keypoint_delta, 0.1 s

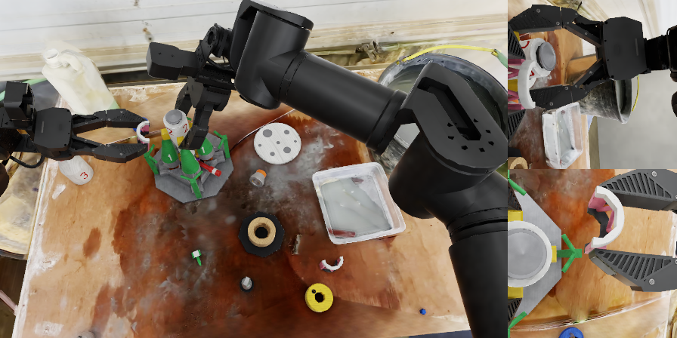R -154 606 383, -49 86 -13, -25 0 97, 74. L -218 554 341, 95 28 15, 13 9 -99, 45. Camera 761, 0 90 44, 100 0 0

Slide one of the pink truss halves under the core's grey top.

R500500500489500540510500459 L504501509500462556509472467
